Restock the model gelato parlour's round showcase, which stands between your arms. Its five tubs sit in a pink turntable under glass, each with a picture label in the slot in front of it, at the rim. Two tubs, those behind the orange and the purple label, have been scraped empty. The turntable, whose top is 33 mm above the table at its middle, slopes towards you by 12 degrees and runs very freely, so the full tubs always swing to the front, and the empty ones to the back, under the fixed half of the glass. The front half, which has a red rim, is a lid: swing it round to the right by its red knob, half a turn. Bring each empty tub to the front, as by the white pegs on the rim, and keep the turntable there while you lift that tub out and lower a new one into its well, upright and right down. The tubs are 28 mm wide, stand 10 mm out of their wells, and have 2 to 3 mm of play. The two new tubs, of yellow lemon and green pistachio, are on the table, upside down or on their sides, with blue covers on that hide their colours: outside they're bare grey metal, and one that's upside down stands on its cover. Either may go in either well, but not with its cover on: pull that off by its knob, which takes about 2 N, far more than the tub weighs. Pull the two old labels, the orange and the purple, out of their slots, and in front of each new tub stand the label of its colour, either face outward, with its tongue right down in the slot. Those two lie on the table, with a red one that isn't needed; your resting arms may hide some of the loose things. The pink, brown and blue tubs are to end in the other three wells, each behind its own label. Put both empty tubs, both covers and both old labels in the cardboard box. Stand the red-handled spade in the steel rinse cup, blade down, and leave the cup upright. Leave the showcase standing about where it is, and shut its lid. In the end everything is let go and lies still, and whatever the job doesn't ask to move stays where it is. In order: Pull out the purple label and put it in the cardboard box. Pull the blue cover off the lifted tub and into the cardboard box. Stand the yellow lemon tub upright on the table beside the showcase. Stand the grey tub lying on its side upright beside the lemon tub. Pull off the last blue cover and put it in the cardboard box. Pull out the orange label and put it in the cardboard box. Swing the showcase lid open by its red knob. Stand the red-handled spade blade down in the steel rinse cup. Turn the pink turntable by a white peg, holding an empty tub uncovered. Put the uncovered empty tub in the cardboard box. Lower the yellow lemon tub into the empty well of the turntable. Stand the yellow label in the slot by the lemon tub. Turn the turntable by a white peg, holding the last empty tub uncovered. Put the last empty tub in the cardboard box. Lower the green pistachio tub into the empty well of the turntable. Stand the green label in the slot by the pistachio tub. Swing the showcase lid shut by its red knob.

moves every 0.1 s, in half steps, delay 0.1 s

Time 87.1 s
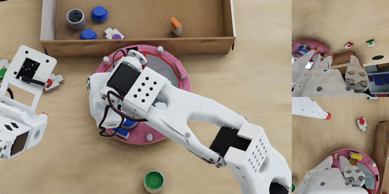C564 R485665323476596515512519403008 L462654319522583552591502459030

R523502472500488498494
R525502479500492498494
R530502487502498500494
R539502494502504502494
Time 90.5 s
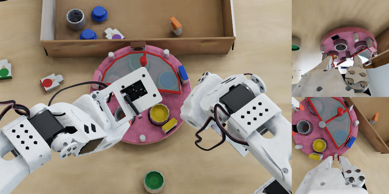C564 R516663329476589539438516424008 L493659323548577542547517414037

L504538500498502504500
L497528506500498502500
L497518506
L500516500
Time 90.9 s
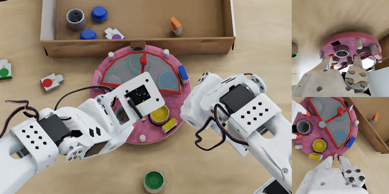C564 R516663329476589539438516424008 L493665323548578541547517413037

L502508502500500500480
L501500506500498500480
L501498506500498500486
L502502500500500500491
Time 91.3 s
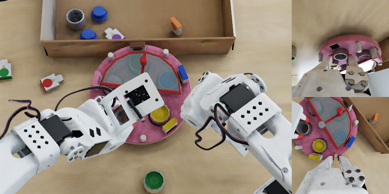C564 R516663329476589539437516424008 L493665324547578542548517414027

L505482491500506500491
L506464481500510502491
L504442502498496496490
L497436524494480495490
